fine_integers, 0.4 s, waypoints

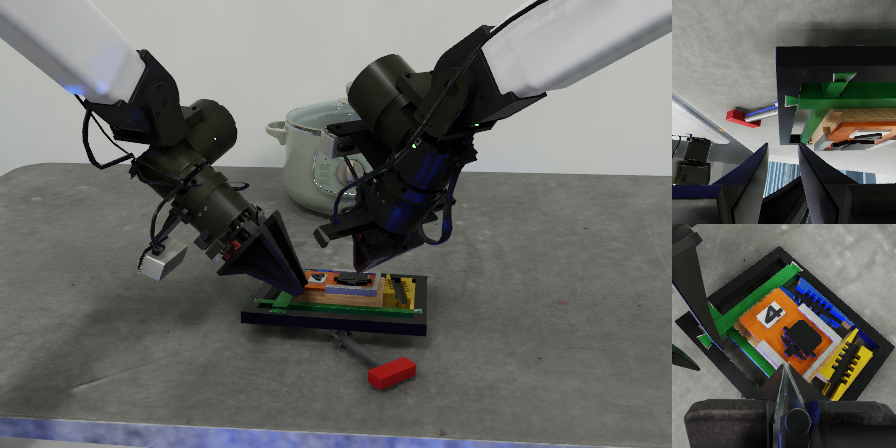R 281 -10 78, 40 37 -84, 66 -75 -1, 0. L 253 55 69, -11 -74 -67, 99 -3 -13, 22. Camera -338 -46 368, 93 9 -37, 10 -99 0
28144,-1004,7751,-26425,-10019,-7808,0,25286,5538,6851,17425,17953,-9067,2197

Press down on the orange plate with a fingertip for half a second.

31213,170,6939,-27399,-10810,-5312,0,25906,8796,7526,19473,17741,-6999,2216
